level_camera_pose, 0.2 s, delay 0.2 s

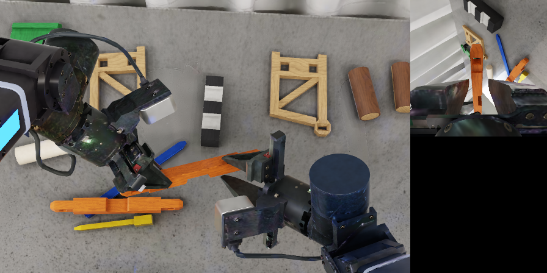R 33 680 204, -71 46 53, 0 76 -66, 31. L -60 654 187, 64 73 -21, -42 57 70, 22. Camera 834, 0 94 35, 100 0 0
R508670301429546553500576434031 L485663297564573479458557570022

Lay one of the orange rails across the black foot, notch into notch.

R510670300429546553500576435034 L485663296564573478458558570000
